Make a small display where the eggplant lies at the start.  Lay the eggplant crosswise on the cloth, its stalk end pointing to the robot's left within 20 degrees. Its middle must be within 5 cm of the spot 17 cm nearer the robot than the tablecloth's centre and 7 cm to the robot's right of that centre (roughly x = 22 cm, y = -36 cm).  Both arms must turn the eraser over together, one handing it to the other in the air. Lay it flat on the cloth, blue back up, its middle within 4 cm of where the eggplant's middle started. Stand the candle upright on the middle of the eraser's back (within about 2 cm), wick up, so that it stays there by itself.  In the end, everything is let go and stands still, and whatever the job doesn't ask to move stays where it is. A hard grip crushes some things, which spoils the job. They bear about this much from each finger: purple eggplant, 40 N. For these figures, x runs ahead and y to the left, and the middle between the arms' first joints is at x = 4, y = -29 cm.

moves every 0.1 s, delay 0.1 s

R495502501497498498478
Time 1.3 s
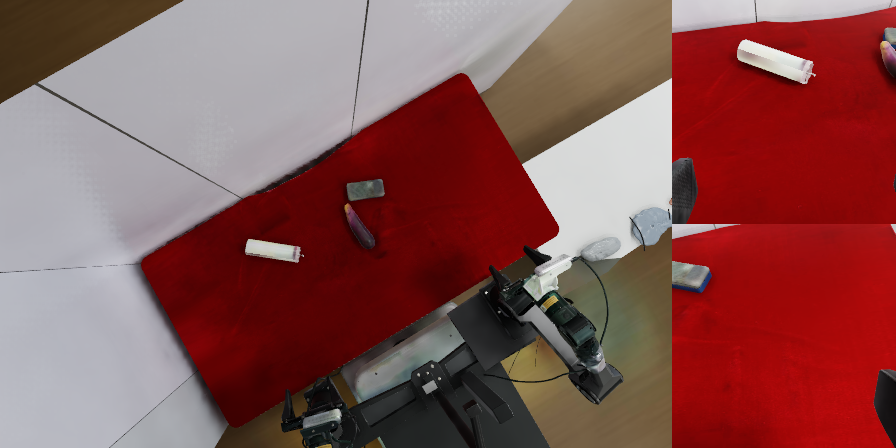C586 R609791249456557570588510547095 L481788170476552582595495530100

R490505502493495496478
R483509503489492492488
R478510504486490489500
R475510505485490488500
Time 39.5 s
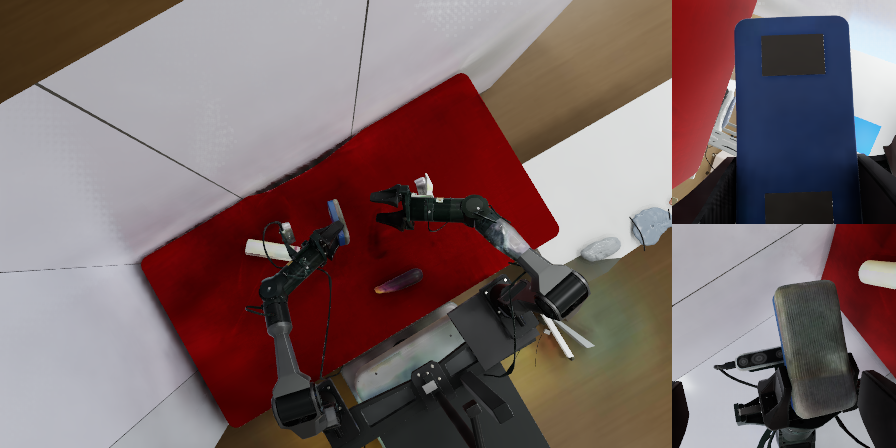C586 R525774281405529509521585453084 L503786267571526566498408538054

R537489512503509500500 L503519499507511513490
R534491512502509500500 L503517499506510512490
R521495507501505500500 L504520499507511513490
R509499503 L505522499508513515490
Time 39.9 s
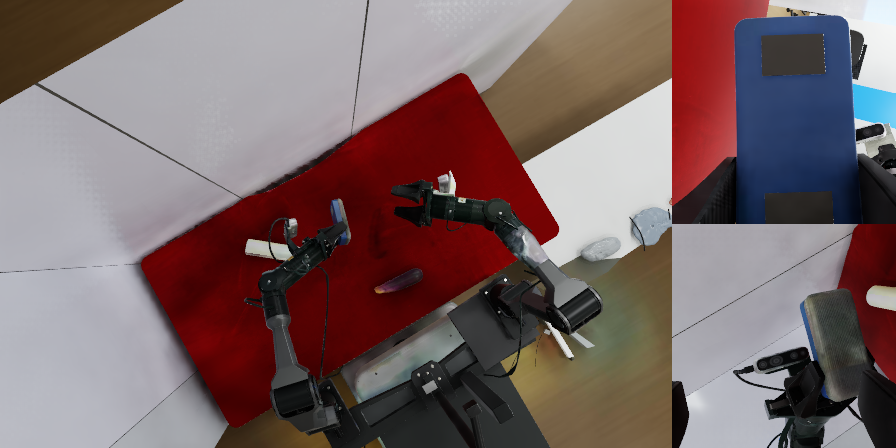C586 R535770284406528518517587455084 L503791267574530560514406531054

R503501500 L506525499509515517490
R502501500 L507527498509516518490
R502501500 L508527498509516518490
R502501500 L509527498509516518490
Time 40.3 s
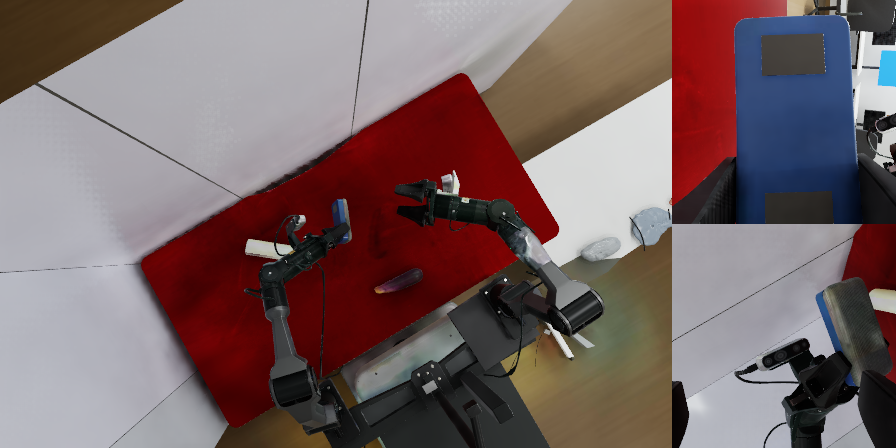C586 R535770284406528518517587454084 L504799268576539552535408517054

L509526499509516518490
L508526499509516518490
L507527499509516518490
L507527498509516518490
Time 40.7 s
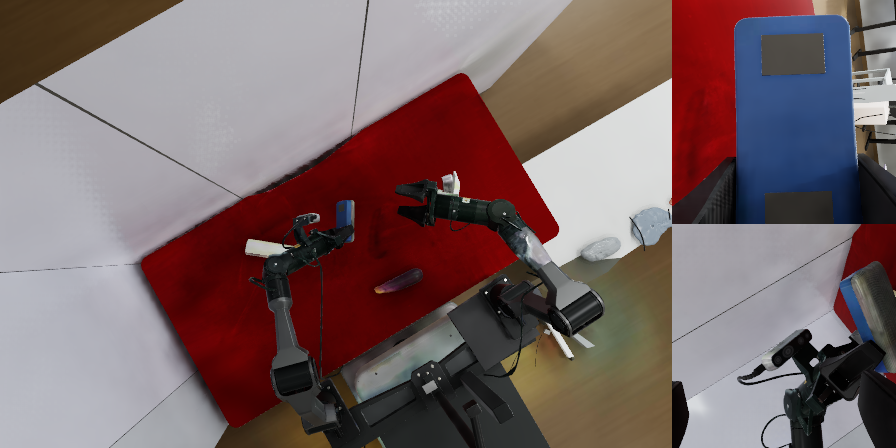C586 R536770284406528518517587454084 L506807268576550543556417498054

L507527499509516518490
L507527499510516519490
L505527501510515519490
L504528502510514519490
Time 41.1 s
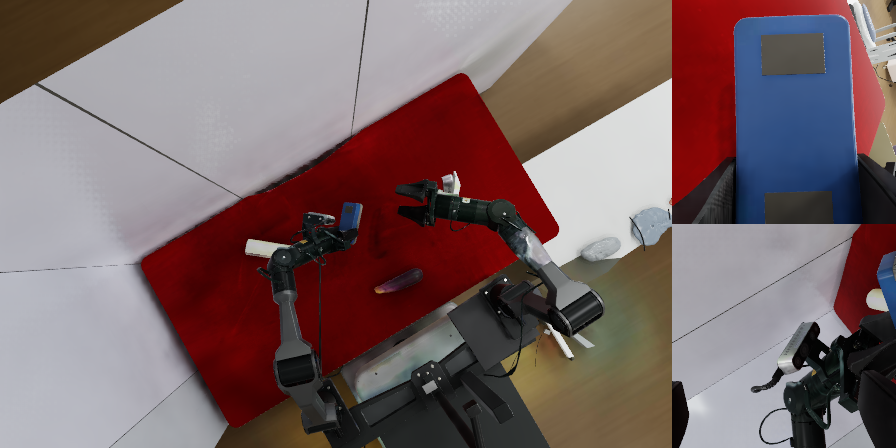C586 R536770284406528518517587454084 L509814267573559535567429480054

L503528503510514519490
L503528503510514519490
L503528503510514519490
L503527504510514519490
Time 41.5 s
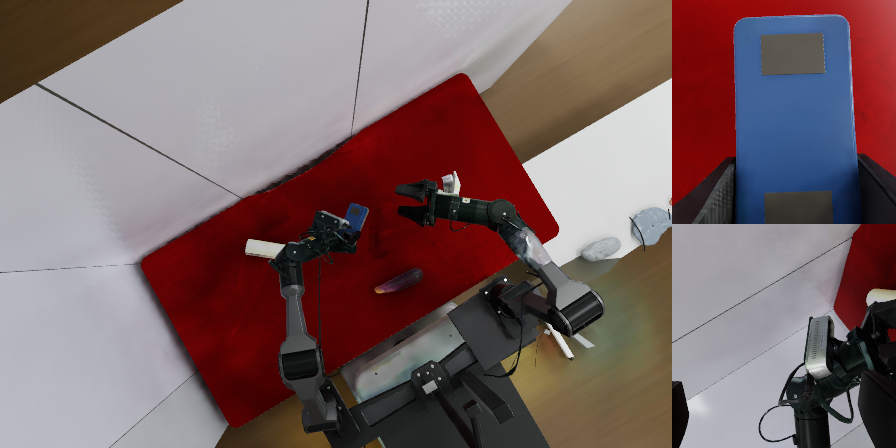C586 R536770284406528518517587454084 L510822267566569531574446461054

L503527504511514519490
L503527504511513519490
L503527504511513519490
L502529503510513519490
